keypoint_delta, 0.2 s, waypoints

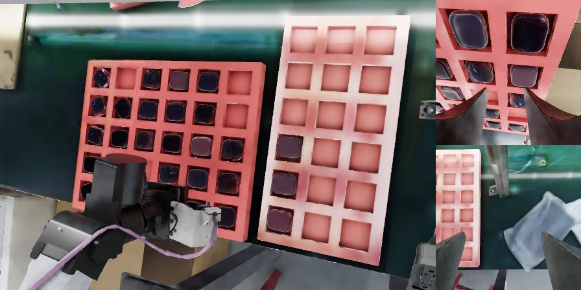R 76 417 -60, 12 57 81, 99 2 -15, 87. L -398 658 -54, 3 99 12, -12 12 -99, 42. Camera 723, -40 92 6, 92 40 0

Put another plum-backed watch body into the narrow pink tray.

R500500500500500500500499500 L490507493498500507497500498
